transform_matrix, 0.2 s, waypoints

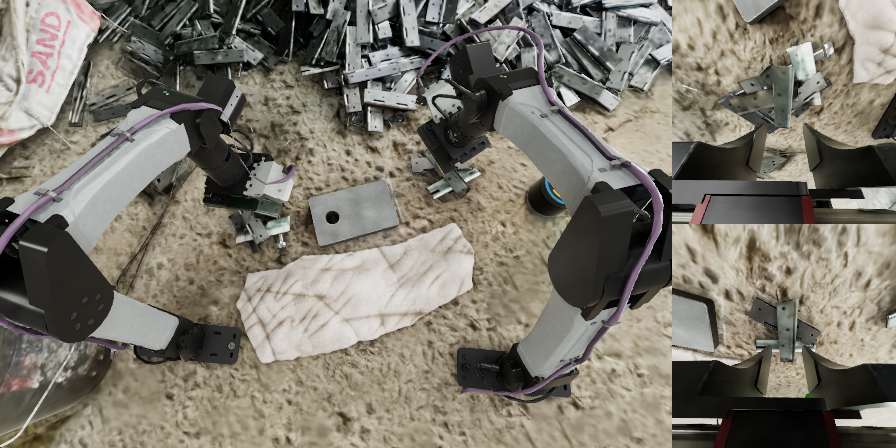R 395 -184 62, 19 13 -97, 61 -79 1, 49. L 285 231 85, -10 -23 -97, -99 16 6, 57. Camera 57 -3 716, 28 6 -96, 8 -100 -4
right matrix: 0.768 0.611 0.190 0.395 0.597 -0.791 0.130 -0.184 0.230 0.014 -0.973 0.062; gripper: 0.049
left matrix: -0.137 -0.986 -0.100 0.285 -0.960 0.156 -0.231 0.231 0.243 0.064 -0.968 0.085; gripper: 0.057

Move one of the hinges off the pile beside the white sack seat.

right matrix: 0.768 0.615 0.180 0.392 0.600 -0.789 0.134 -0.184 0.225 0.005 -0.974 0.064; gripper: 0.048
left matrix: -0.143 -0.981 -0.129 0.279 -0.960 0.169 -0.221 0.232 0.239 0.092 -0.967 0.085; gripper: 0.056
